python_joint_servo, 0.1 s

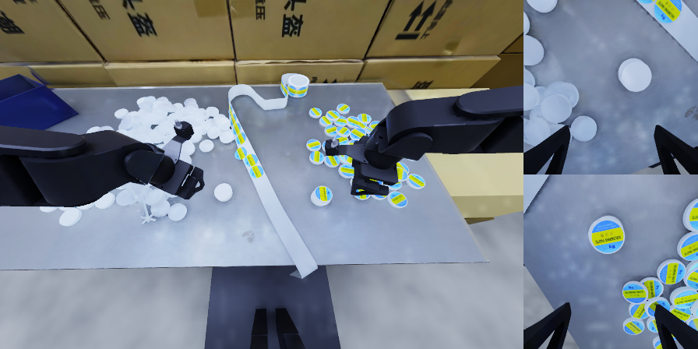R joints -87 55 113 -127 -73 -3 70, 401 -205 149, 1 1 -100, 95 -31 0, 77. L joints 84 -56 -115 140 91 57 -43, 409 209 153, 25 -13 -96, -45 -89 0, 76. Torso joints 77. Base. Camera 218 29 513, 49 -1 -87, -3 -100 -1
right.servo_j([-1.511, 0.952, 1.977, -2.208, -1.277, -0.057, 1.224])
right.gripper.move(0.077)
left.servo_j([1.474, -0.985, -2.007, 2.437, 1.595, 0.995, -0.745])
left.gripper.move(0.076)
torso.move(0.077)
base.move(0.000, 0.000, 0.000)

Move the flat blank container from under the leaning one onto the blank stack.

finish()
